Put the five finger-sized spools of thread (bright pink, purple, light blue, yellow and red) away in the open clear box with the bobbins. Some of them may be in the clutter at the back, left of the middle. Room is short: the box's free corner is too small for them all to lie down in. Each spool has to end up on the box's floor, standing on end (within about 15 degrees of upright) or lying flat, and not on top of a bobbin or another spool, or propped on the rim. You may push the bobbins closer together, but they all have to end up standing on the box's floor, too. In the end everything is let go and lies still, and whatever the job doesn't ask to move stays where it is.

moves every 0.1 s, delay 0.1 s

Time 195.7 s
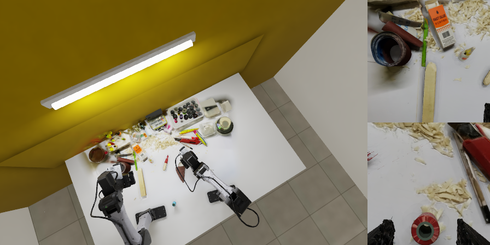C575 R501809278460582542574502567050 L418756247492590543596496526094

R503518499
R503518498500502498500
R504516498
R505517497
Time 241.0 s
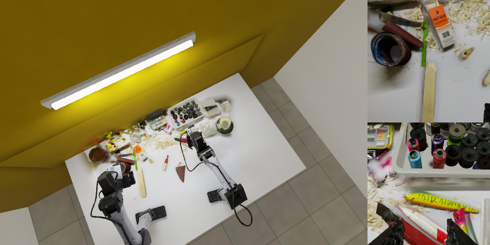C575 R511786311467571562589502545035 L418756247492590543596496526094

R500502499
hold
hold
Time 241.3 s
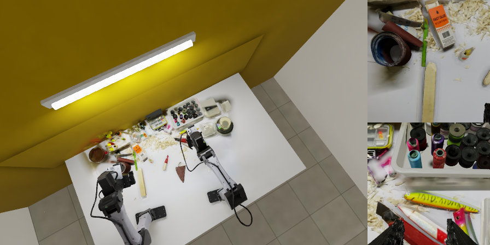C575 R511786311467572562589502545035 L418756247492590543596496526094

done
